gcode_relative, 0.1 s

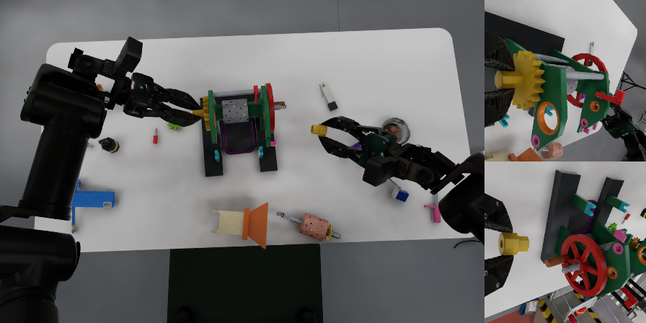R 486 -207 94, 48 68 -55, 81 -12 57, 29. L 529 102 123, -14 -83 -54, -94 -6 34, 22. Camera 284 -8 867, 17 1 -99, -3 -100 -1

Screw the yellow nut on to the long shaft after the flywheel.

T1 G91 G1 X6.1 Y2.0 Z2.9 A-0.4 B-4.0 C0.8 S15.7
T2 G91 G1 X0.0 Y0.0 Z0.0 A-0.1 B1.5 C0.0 S8.2
